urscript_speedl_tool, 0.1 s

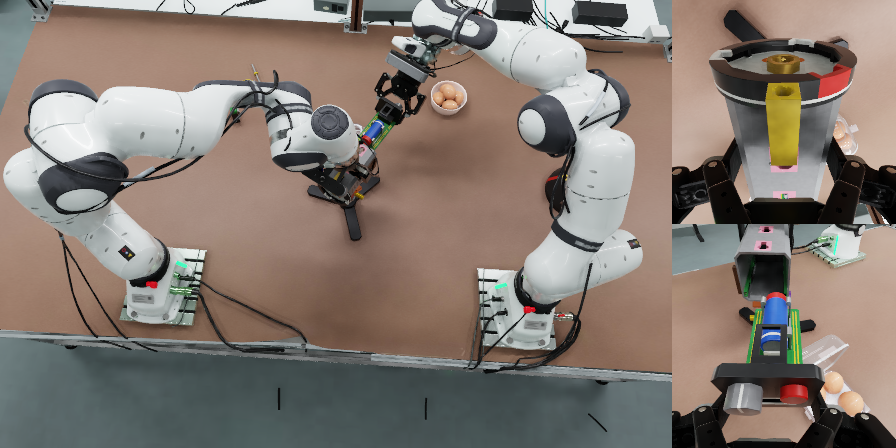R 165 1086 760, -43 70 -57, -81 -3 58, 78. L 46 1038 555, 14 96 23, -82 -2 57, 75. Camera 1276, 1 93 36, 100 -1 0

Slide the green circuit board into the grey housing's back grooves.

speedl(in_tool([0.018, -0.001, 0.022, 0.00, 0.00, 0.00]), a=5) # right
rq_move(148) # right
speedl(in_tool([0.000, 0.000, 0.000, 0.00, 0.00, 0.00]), a=5) # left
rq_move(155) # left
